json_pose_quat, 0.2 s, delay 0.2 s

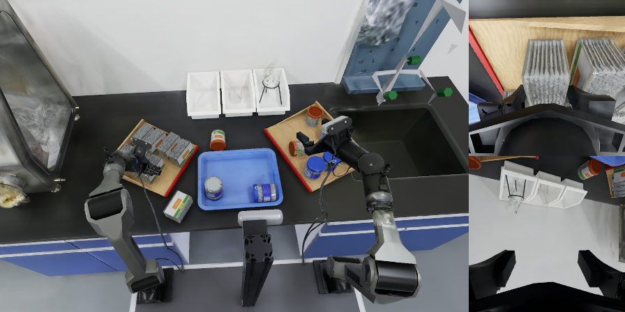R 362 -229 348, 84 43 -32, -46 89 -1, 83. L 429 350 74, 45 -22 -87, 46 89 2, 45. Camera -174 33 1032, 55 -2 -83, -5 -100 -1
{"right": {"position": [0.362, -0.229, 0.348], "rotation": [0.568, -0.197, 0.788, 0.132], "gripper": 0.083}, "left": {"position": [0.429, 0.350, 0.074], "rotation": [0.254, 0.233, 0.937, -0.053], "gripper": 0.045}}

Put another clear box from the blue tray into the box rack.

{"right": {"rotation": [0.567, -0.197, 0.789, 0.132], "gripper": 0.085}, "left": {"position": [0.431, 0.351, 0.070], "rotation": [0.257, 0.232, 0.937, -0.053], "gripper": 0.029}}
